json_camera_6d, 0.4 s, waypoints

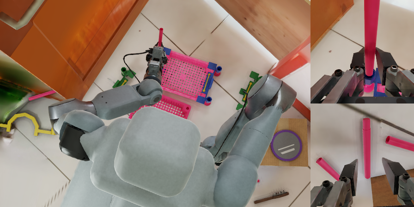R 309 240 1703, 33 24 91, 28 -95 14, 36. L 20 -267 1725, 13 -75 65, 99 16 -2, 15. Camera 1792, 0 -16 -99
{"right": {"position": [0.309, 0.240, 1.703], "rotation": [-0.902, -0.209, 0.378, 0.280, -0.949, 0.144], "gripper": 0.036}, "left": {"position": [0.020, -0.267, 1.725], "rotation": [0.084, -0.646, -0.758, 0.987, 0.157, -0.023], "gripper": 0.015}}

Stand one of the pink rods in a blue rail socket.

{"right": {"position": [0.310, 0.243, 1.702], "rotation": [-0.901, -0.208, 0.380, 0.282, -0.948, 0.149], "gripper": 0.037}, "left": {"position": [0.020, -0.268, 1.736], "rotation": [0.083, -0.647, -0.758, 0.987, 0.156, -0.025], "gripper": 0.000}}
